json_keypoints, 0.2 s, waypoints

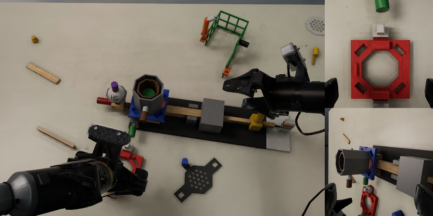R 295 -149 165, 35 75 -57, -3 -59 -80, 90. L 162 116 61, 32 -11 -94, -29 -96 1, 99. Camera -4 23 705, 44 -2 -90, -1 -100 1
{"right": {"points": [253.5, -238.5, 232.8, 296.7, -116.0, 209.2, 293.9, -181.5, 120.7]}, "left": {"points": [123.3, 129.0, 174.0, 144.6, 59.2, 61.6, 179.7, 173.3, 60.8]}}

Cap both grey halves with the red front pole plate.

{"right": {"points": [253.4, -238.5, 232.8, 296.6, -116.0, 209.1, 293.9, -181.4, 120.9]}, "left": {"points": [134.3, 123.9, 142.7, 155.7, 55.2, 29.6, 190.3, 169.6, 29.8]}}
